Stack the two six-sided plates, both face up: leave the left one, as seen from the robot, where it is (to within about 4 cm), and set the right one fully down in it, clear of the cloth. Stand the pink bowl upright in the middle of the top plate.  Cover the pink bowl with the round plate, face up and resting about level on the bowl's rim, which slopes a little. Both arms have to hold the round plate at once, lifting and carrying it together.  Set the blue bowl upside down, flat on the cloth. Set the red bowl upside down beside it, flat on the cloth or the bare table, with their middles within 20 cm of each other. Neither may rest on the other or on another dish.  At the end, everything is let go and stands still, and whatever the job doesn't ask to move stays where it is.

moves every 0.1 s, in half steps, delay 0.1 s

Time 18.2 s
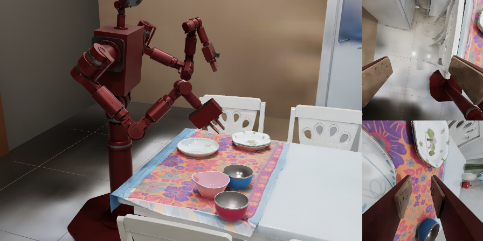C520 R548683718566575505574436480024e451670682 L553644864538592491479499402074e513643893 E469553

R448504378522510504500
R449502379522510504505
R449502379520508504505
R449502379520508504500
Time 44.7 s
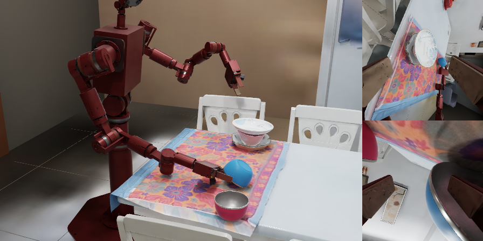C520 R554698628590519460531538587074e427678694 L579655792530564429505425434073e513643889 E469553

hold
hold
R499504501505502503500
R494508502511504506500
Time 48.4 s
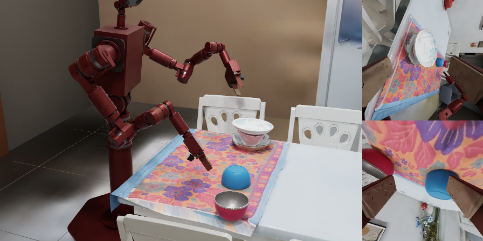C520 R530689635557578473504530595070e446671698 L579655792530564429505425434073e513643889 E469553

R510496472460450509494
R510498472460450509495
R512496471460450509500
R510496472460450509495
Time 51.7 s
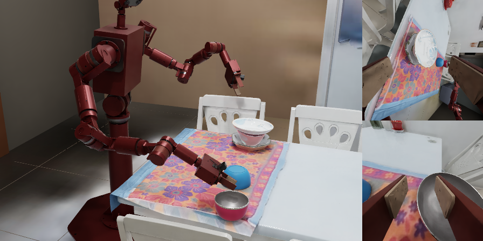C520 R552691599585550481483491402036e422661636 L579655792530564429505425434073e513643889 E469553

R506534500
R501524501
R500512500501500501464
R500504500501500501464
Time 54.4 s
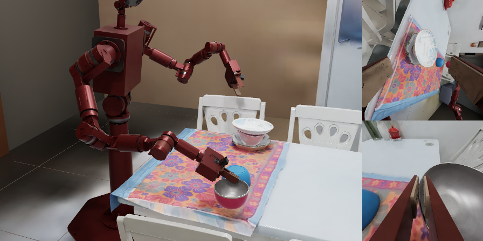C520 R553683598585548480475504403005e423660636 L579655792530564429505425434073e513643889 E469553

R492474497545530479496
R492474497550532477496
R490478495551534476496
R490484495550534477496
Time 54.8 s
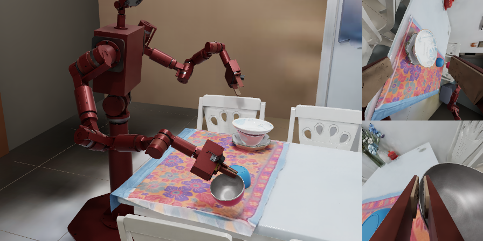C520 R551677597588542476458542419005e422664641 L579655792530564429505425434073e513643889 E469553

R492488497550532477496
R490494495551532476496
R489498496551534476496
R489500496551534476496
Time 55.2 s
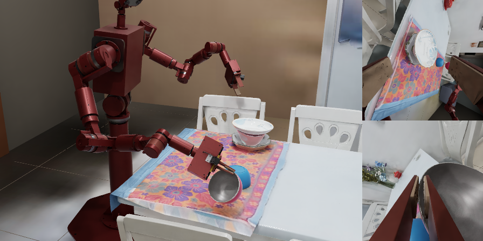C520 R549675596588537469452575454005e424669650 L579655792530564429505425434073e513643889 E469553

R492500497551532476496
R492500497551532476496
R490502495551532473496e535514570
R489506496550530469496
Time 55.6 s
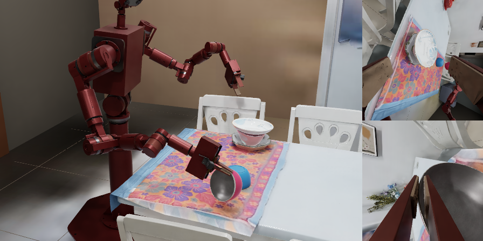C520 R546675594585535461462592498005e429673662 L579655792530564429505425434073e513643889 E469553

R490508498550528466495
R490508495549526465495
R489510494548526463495
R488514495549526462495
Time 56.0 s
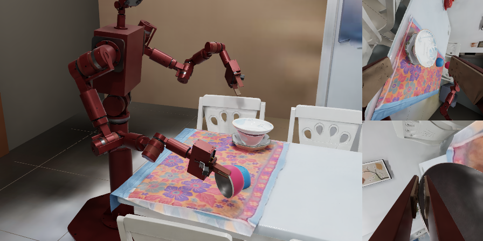C520 R544675593585529455485593533005e433675674 L579655792530564429505425434073e513643889 E469553

R489518496549526462495
R489524496548526460495
R488532495548526460495
R488540495548526463495
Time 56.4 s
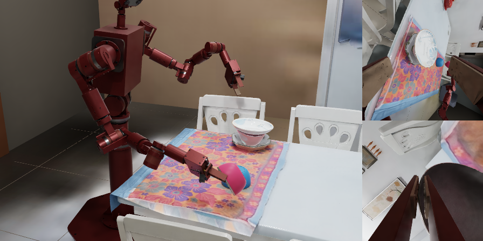C520 R541680591582521447524571566006e437675685 L579655792530564429505425434073e513643889 E469553

R488546495548526463495e519492537
R492552497534518472495
R496558498521512481495
R496550498510506491495
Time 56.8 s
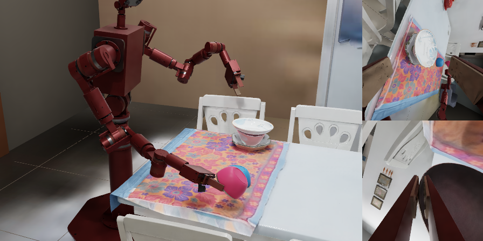C520 R540689590578519440548542577005e439674691 L579655792530564429505425434073e513643889 E469553

R499542499506502498495
R499528499
R499518499
R500508500
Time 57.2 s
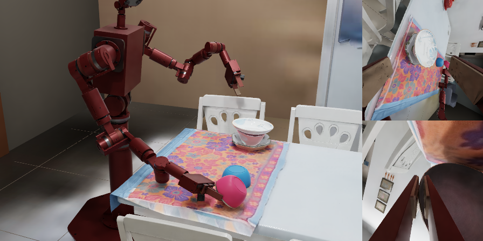C520 R539698590577520440550539577005e436675688 L579655792530564429505425434073e513643889 E469553

hold
hold
hold
R501500501500500500540
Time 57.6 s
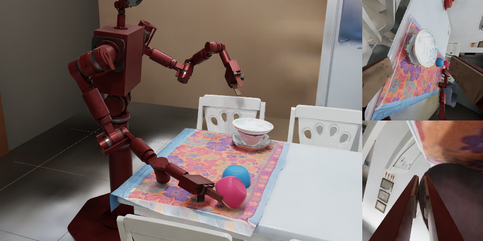C520 R539698590577520439551539577005e436675688 L579655792530564429505425434073e513643889 E469553

R500500500500500500540
R500500500500500500540
R500500500500500500529
R500500500500500500515
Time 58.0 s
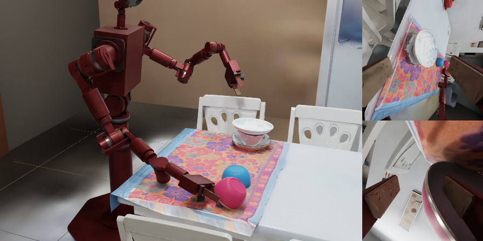C520 R539698590577519440551538577065e436675688 L579655792530564429505425434073e513643889 E469553

hold
hold
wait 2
R499504501504502502500
R496508504511504504500
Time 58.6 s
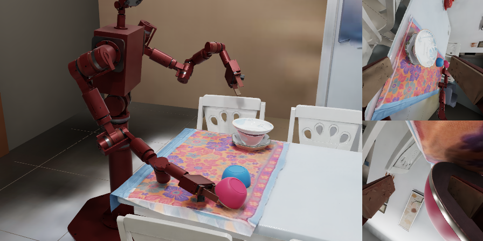C520 R539698590577520440551537578074e437675689 L579655792530564429505425434073e513643889 E469553

R494508505517504507500
R491512505514504509500
R491520511521506511500
R488522513532508512500
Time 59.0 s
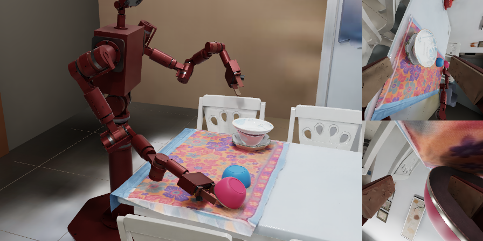C520 R537701591574531439553530579074e442672693 L579655792530564429505425434073e514643889 E469553

R486524515536508513500
R486522515536510513500
R486520515536510513500
R486518518535508515500
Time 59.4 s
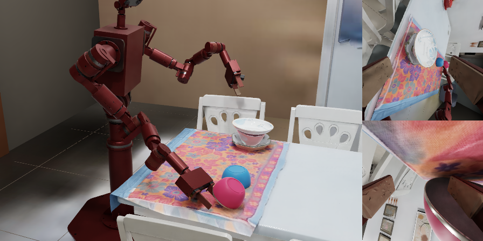C520 R533706593565552445557514581074e459661699 L579655792530564429505425434073e514643889 E469553

R482516519535510515500e545460487
R476510521530508519500e532470488
R472506520526506523500
R472502522522504518500
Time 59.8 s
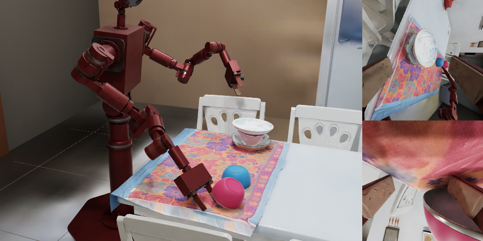C520 R529709598554572457561501579074e468653698 L579655792530564429505425434073e514643889 E469553

R472500522517504517500e507492493
R469498525511502512500e490512504
R466498525505500506500
R472500522
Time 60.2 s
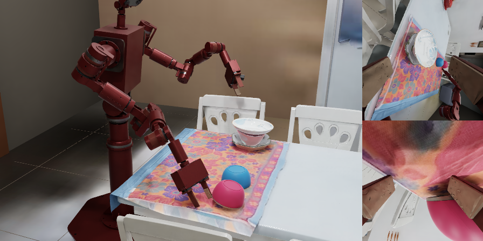C520 R522709602545582464563499578074e470651698 L579655792530564429505425434073e514643889 E469553

R479498519
R488498511e480522507
R497500503e483518499
hold
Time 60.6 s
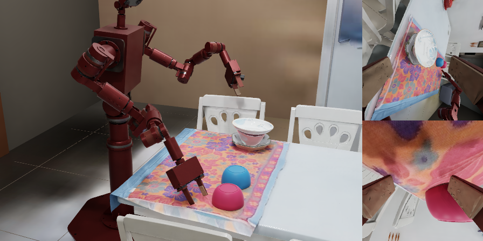C520 R519708606545582465563499577074e467654701 L579655792530564429505425434073e514643889 E469553

hold
hold
R499488501
R497476503
R493448507
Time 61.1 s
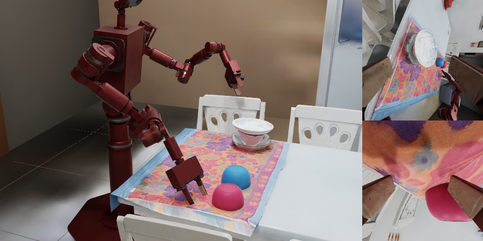C520 R518708606545582465563498577074e467654700 L579655792530564429505425434073e514643889 E469553

R488426511e499502501
R482406489e503502473
R472396466
R475408450
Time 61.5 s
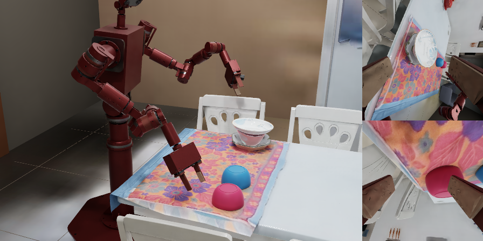C520 R515691606545582466563498578074e468653697 L579655792530564429505425434073e513643889 E469553

R479428446e511490428
R485454459e496502442
R489472472
R495488488
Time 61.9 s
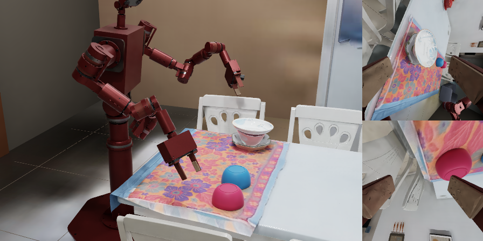C520 R511677596545582465563499577074e471650685 L579655792530564429505425434073e513643889 E469553

R499496496
hold
hold
hold
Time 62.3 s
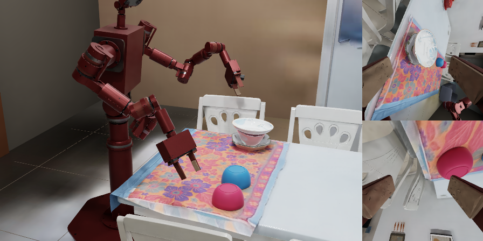C520 R511676595545582465563498577074e471650684 L579655792530564429505425434073e514643889 E469553

hold
hold
hold
hold
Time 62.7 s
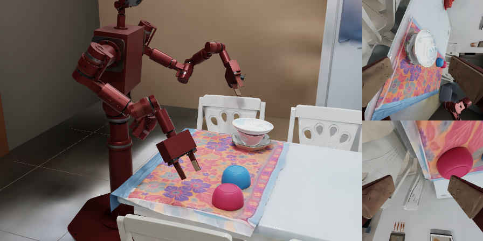C520 R511676595545582465563498577074e471650684 L579655792530564429505425434073e514643889 E469553

hold
hold
hold
hold
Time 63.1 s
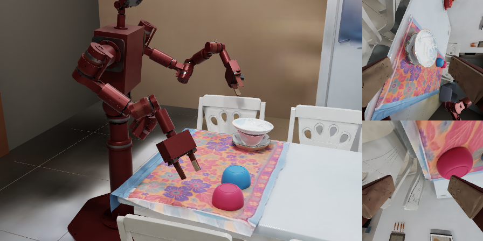C520 R511676595545582465563498577074e471650684 L579655792530564429505425434073e514643889 E469553

hold
hold
hold
hold
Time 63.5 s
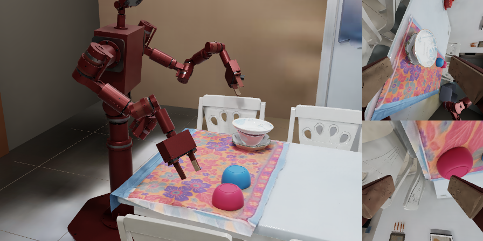C520 R511676595545582465563498577074e471650684 L579655792530564429505425434073e514643889 E469553

done
